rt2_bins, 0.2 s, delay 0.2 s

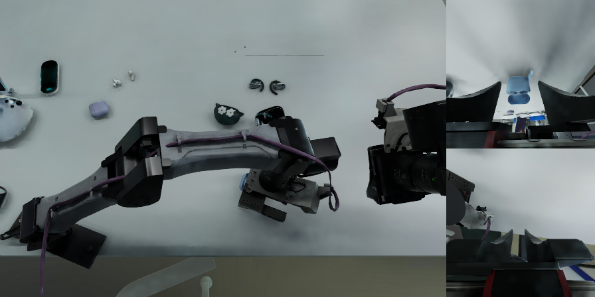R 287 -206 140, 35 21 -91, 49 -87 -1, 27. L 249 29 16, -4 6 -100, -100 0 4, 87. Camera 4 2 706, 42 16 -89, 35 -94 -1

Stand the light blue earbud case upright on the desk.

0 128 128 128 128 128 128 172 128 128 128 128 128 128 0
